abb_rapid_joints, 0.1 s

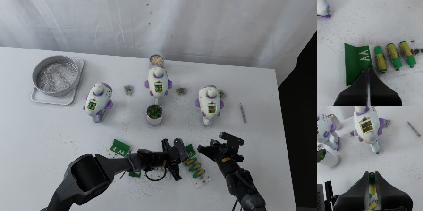R joints 16 77 -29 4 0 21, 326 -216 141, 72 16 -67, -5 -96 -29, 12. L joints -52 123 -65 56 -14 -43, 294 -113 13, 28 -64 -72, -92 -40 0, 0. Camera 14 -20 1003, 46 2 -89, 9 -100 2
T_ROB_R: MoveAbsJ [15.8,77.0,-28.8,4.1,0.3,20.8], vmax, fine, tool0;
T_ROB_R: g_MoveTo 12.5;
T_ROB_L: MoveAbsJ [-52.2,122.5,-65.0,56.1,-14.5,-43.0], vmax, fine, tool0;
T_ROB_L: g_MoveTo 0.0;

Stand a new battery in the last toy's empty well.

T_ROB_R: MoveAbsJ [14.0,79.9,-29.5,3.3,-16.0,3.8], vmax, fine, tool0;
T_ROB_R: g_MoveTo 0.0;
T_ROB_L: MoveAbsJ [-52.5,122.8,-65.5,61.5,-12.9,-48.3], vmax, fine, tool0;
